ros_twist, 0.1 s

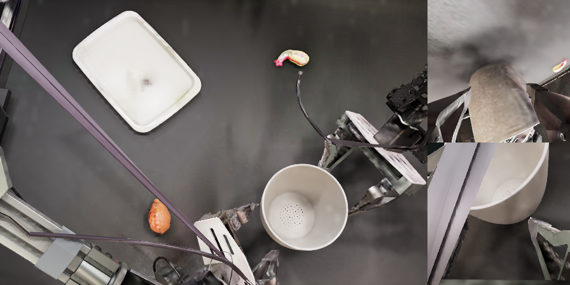R -27 -188 63, -60 40 -69, 77 51 -38, 72. L -100 -81 60, 61 -41 -68, 77 51 38, 71. Camera -167 -12 703, 29 3 -96, 13 -99 1

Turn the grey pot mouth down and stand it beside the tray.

right_twist: {linear: {x: -0.021, y: 0.021, z: 0.013}, angular: {x: 0.05, y: 0.03, z: 0.00}}
right_gripper: {position: 0.072}
left_twist: {linear: {x: 0.014, y: -0.022, z: 0.014}, angular: {x: -0.04, y: -0.04, z: 0.00}}
left_gripper: {position: 0.071}
